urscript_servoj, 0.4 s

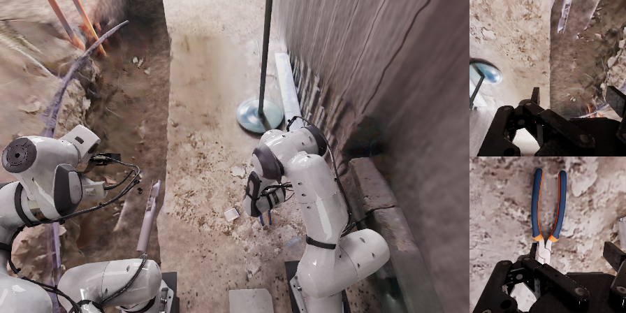R joints 20 56 -1 -130 -5 186 14, 411 -153 81, 0 1 -100, -14 99 1, 88. L joints 1 -64 11 -161 6 127 2, 347 364 679, 48 -1 -88, -2 100 -2, 88. Camera -132 -28 1419, 53 -2 -85, -8 -100 -3
servoj([0.3514, 0.9839, -0.0156, -2.2651, -0.0875, 3.2479, 0.2459]) # right
rq_move(0) # right
servoj([0.0123, -1.1123, 0.1877, -2.8183, 0.1054, 2.2099, 0.0347]) # left
rq_move(0) # left

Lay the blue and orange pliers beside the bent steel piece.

servoj([0.3147, 0.9857, -0.0156, -2.2752, -0.0825, 3.2610, 0.2423]) # right
